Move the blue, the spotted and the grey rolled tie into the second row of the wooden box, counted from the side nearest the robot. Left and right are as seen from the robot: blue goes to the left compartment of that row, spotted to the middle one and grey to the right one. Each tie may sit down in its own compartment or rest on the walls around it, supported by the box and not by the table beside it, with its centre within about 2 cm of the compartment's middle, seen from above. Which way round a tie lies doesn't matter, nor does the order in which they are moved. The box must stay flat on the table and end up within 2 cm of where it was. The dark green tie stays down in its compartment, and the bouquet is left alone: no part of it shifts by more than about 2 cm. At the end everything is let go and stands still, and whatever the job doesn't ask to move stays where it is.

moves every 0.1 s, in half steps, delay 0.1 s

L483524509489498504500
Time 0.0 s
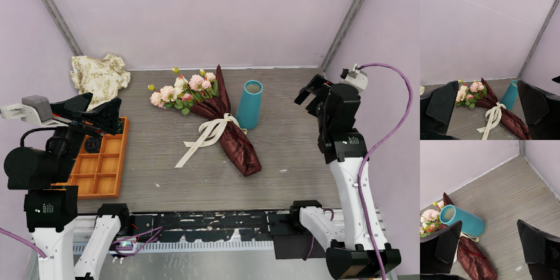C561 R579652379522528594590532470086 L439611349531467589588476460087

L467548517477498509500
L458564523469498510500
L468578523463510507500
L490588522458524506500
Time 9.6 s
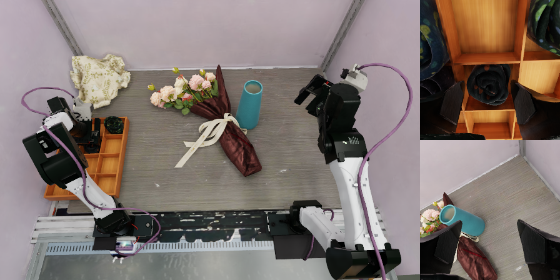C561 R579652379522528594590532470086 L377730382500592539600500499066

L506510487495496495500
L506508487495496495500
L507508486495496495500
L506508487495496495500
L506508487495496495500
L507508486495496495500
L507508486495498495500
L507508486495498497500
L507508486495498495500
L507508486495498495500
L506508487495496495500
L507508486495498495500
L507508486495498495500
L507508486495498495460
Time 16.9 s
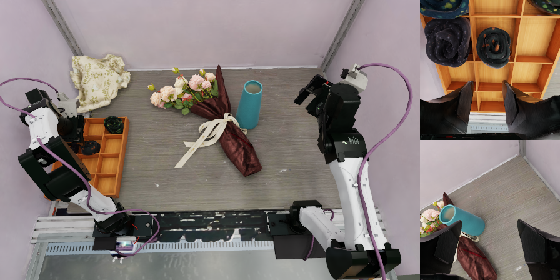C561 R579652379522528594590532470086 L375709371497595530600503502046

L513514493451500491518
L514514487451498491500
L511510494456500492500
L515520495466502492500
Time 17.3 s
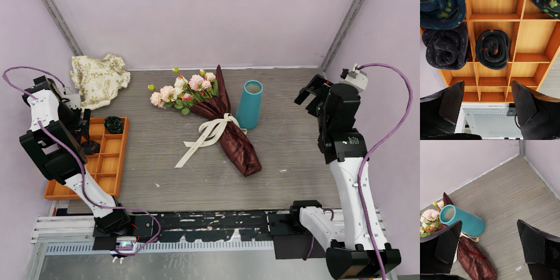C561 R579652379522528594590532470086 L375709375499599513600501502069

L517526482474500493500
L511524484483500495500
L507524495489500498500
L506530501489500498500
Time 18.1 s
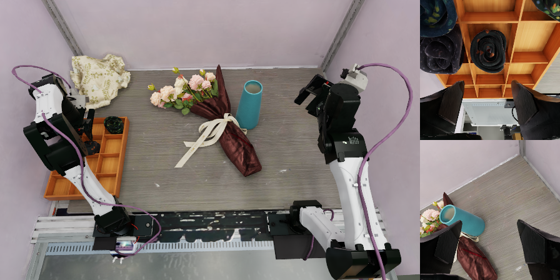C561 R579652379522528594590532470086 L377712375501600502600499502069

L502520500494502499500
L502520500494502499500
L504520501493502497500
L504520501493502497500
L504518501
L502510502
L502508500
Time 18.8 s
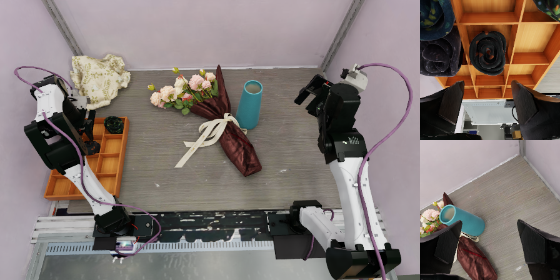C561 R579652379522528594590532470086 L377714375502600500600498502069

L502506500
L500506500
L500506500
L500506500
L500506500
L500506500
L500506500
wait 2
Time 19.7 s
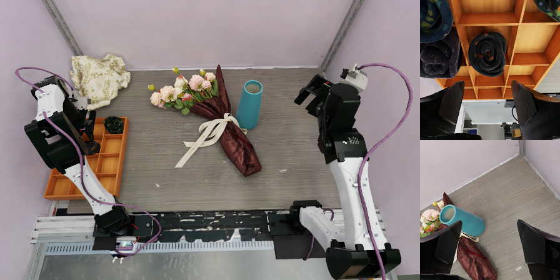C561 R579652379522528594590532470086 L377715375502600499600498502069

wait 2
L504520501
L506538501
L508540498
L507550495
L503546495
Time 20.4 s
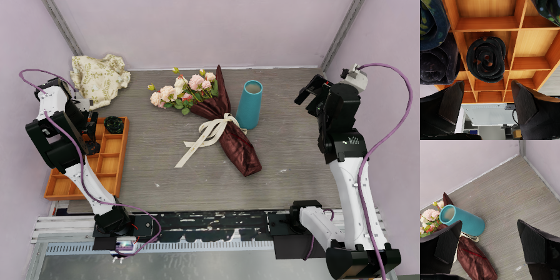C561 R579652379522528594590532470086 L377718375502600499600498501069

L502544498
L501542496
L501538496
L501534496
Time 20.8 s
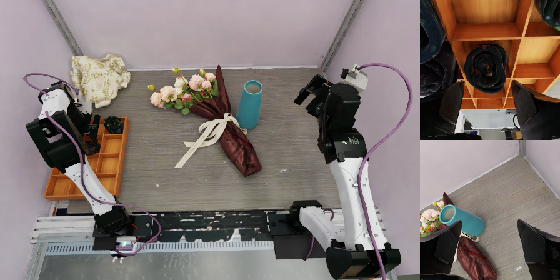C561 R579652379522528594590532470086 L377723376502600500600498501069

L503534493
L503534493
L504534491
L504528491
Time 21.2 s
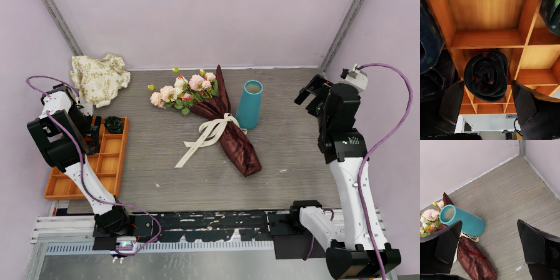C561 R579652379522528594590532470086 L377726376502600500600498501069

L504522491
L504516491
L504514491
L504512489
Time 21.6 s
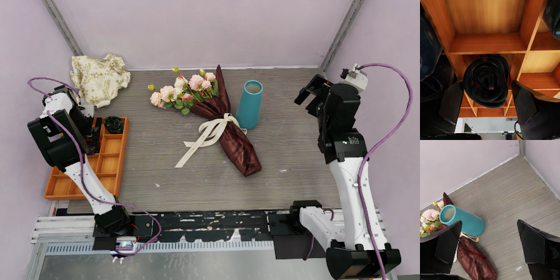C561 R579652379522528594590532470086 L377728376502600500600498501069

L503508493
L501504496
L501504496
L501504496
L501504496
L501504496
L501504496
L501504496
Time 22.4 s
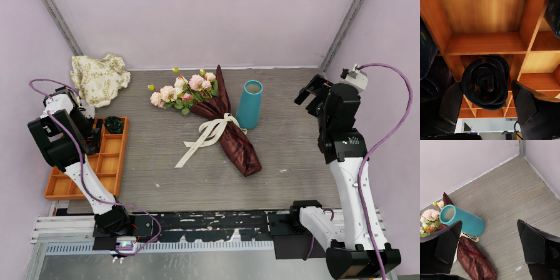C561 R579652379522528594590532470086 L378729375502600500600498501069

hold
hold
hold
hold
L500500500500498500460
